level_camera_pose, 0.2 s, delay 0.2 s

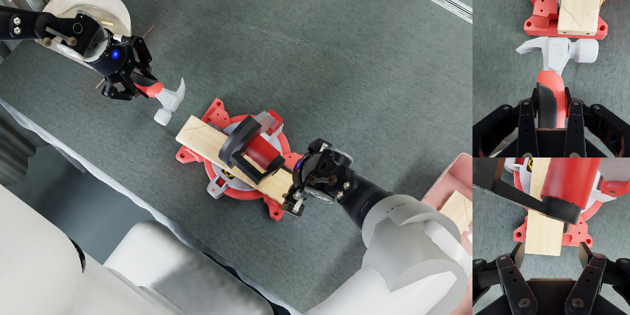R 114 974 251, -15 97 19, 43 -11 90, 70. L -188 1012 465, 43 90 -9, -43 12 -89, 37. Camera 1102, 0 96 29, 100 0 0
R528743313485597519543489590070 L453753366543590491457512411037

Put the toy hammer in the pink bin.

R525724317501596528521473594063 L464735361549587495442528424000
